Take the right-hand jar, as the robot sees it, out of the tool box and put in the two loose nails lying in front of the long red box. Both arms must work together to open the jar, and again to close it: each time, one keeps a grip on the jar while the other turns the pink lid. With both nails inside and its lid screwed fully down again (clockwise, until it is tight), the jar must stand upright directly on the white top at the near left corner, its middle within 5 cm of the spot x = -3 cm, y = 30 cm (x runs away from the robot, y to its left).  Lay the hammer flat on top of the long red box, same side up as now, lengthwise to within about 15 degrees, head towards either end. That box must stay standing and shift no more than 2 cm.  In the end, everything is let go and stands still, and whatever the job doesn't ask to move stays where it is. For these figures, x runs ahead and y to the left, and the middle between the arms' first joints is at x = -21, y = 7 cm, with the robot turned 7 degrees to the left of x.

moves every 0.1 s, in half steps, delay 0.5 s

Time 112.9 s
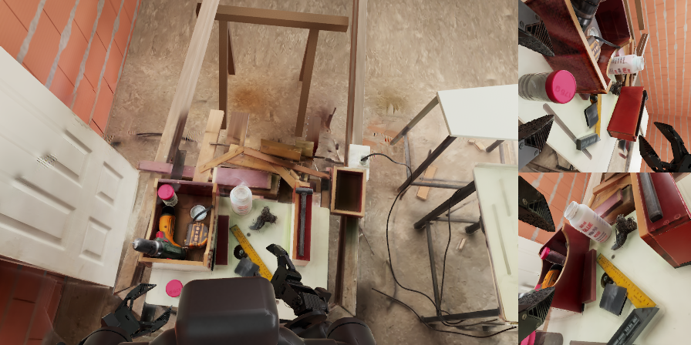C567 R502794298451566558457540419076e572737186 L433813274569537562567500425080e373720195

done
